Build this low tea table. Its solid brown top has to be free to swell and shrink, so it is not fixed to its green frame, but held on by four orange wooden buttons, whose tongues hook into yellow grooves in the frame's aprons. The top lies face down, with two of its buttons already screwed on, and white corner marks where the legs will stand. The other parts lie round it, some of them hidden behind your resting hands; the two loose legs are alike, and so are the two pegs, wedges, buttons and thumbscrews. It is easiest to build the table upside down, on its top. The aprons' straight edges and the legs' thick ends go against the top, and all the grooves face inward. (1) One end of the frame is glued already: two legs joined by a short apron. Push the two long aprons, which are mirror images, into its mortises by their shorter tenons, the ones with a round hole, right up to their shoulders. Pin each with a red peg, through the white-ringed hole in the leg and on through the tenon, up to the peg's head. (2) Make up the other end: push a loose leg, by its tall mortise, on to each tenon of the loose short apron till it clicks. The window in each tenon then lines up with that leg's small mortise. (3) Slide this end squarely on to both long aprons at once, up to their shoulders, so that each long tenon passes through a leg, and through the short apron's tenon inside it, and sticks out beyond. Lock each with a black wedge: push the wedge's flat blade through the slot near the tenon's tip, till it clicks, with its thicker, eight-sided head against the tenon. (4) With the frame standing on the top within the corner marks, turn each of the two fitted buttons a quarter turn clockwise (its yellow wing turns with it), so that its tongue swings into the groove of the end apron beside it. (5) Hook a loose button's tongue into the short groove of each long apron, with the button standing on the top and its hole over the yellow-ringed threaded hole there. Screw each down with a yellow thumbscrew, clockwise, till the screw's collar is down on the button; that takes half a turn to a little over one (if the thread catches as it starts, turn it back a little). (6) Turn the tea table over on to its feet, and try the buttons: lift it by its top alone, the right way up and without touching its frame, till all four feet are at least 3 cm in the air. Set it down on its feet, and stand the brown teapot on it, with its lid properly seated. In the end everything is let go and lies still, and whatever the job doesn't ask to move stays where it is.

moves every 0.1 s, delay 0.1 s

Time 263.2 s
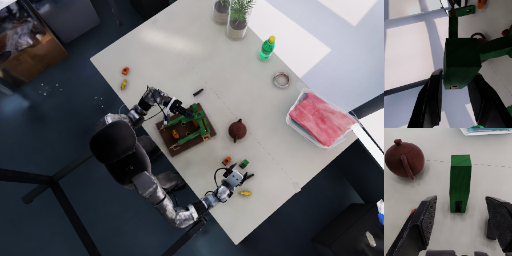C575 R553796284562538569575500433056e486762233 L498769334584519450492597524026e430782340

hold
hold
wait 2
R503503505
R506505509
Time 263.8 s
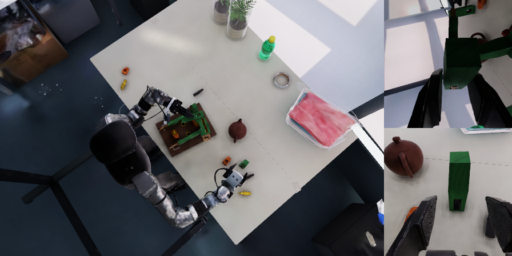C575 R553796284562538569574500433056e486762233 L498769334584519450492597524026e430782340

R506504508
R505506506
R505506507
R505505508
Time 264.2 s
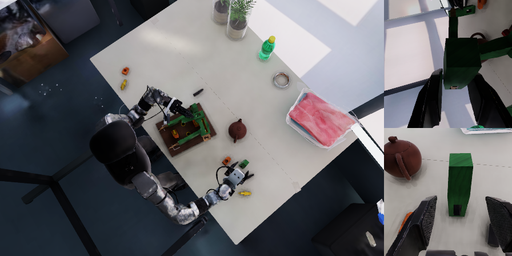C575 R555798286562538569574499433056e487763236 L498769334584519450492597524026e430782340

R505505506
R504504506
R504503507
R504503507
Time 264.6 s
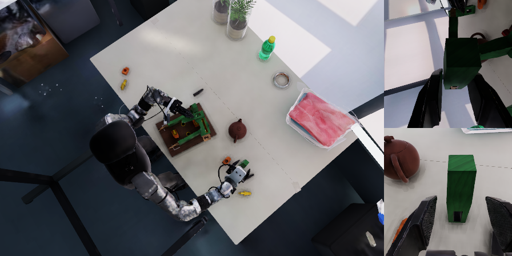C575 R557799288562538568574499433056e489765239 L498769334584519450492597524026e430782340

R503502505
R501501503
R500500503
R499499504
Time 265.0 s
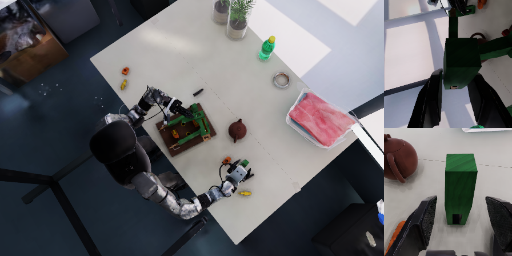C575 R558800289562539568574499433056e490765240 L498769334584519450492597524026e430782340

R500499504
R500499504
R500499503
hold
hold
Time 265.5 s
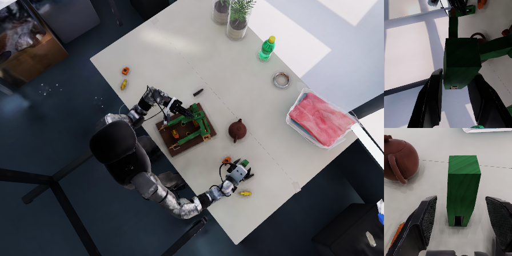C575 R558800290562539569574500433056e490765241 L498769334584519450492597524026e430782340

R500499501501500501460
R500499501501500501460
R500500500500500501460
R500500500500500500475
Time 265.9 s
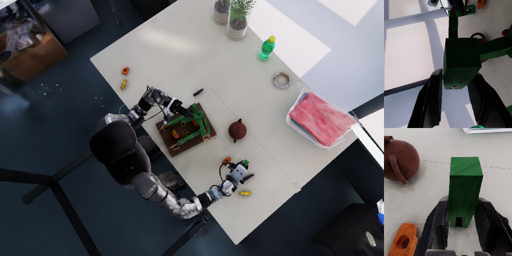C575 R558800290561538569575500434026e490765241 L498769334584519450492597524026e430782340

R500500500500500500475
R500500500500500500475
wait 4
R499486500 L501501500496499506490
R499473500500499499490 L502501501493498512490
R488464504500490491490 L503499502488497518490
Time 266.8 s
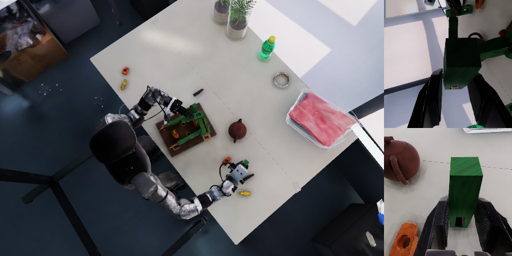C575 R558798290561539569575499434026e490764239 L498770335584523451487597522026e431781340

R478463509500482482490 L504499502485497522490
R465468513500475476490 L504500503484496524490
R459470516500472472490 L504501503484496525490e503488515
R453474515499471471490 L503501503486496523490e501487518
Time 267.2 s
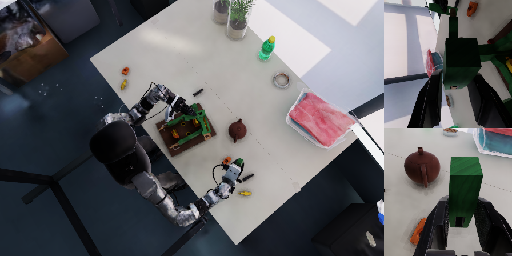C575 R549789291551530580586485451026e487760233 L500770337579536450461592506026e433779342

R450476514499471470490 L503501501487497521490
R449477514499471470490 L503500498488498516490
R448479514499471470490 L502501501489498515490
R451481513499472472490 L500501500493499509490e497491512
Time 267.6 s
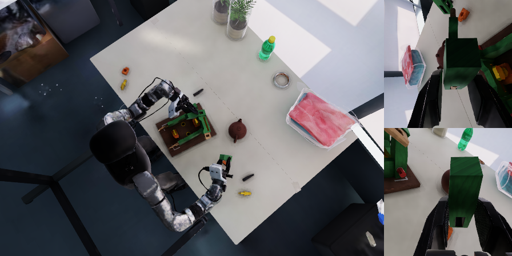C575 R532783296529518594588455481026e483760229 L501771338570547447440579491026e434775347

R453483513499474474490 L500499499497500504490e492492513
R461486516499477477490 L500499498
R466488519499479479490 L501497495
R476491522500486486490 L501496499
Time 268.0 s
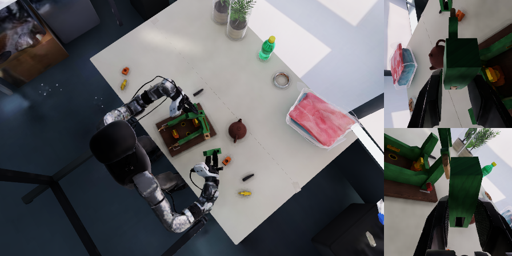C575 R517777301505515599572431507026e483759229 L501772338567550446434574488026e432773350

R481496524499492493490 L501496501e493494509
R489500516499497498490 L500497501e493494509
R495501507e499505502
R498502501 L501499497
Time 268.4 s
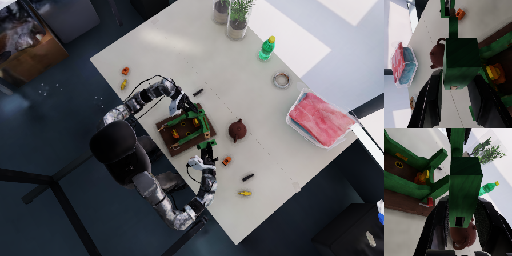C575 R512775308496515599564424514026e485760231 L501771338568550446435575488026e431771352

hold
L500500502
hold
hold
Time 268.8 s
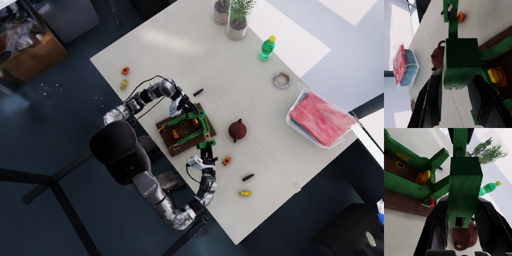C575 R512775308496515599564425515026e484761231 L501771337568549445436576488026e431771352

hold
hold
hold
R498500502502501500490
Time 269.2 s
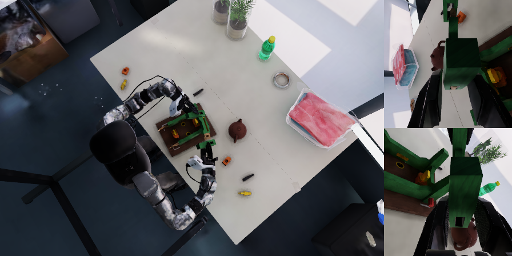C575 R512775308496515599564424514026e484761231 L501771337568549445435575488026e431771352

R496501504504503501490
R496501504503503501490
R498500502
hold
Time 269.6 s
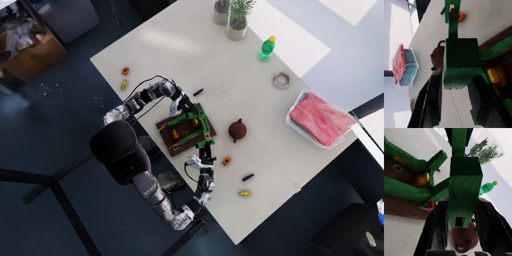C575 R510775309498512599565425510026e483762230 L501771337568549446435575488026e431771352

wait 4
R500501501
R499501502500499501490
R499501503
R498501505
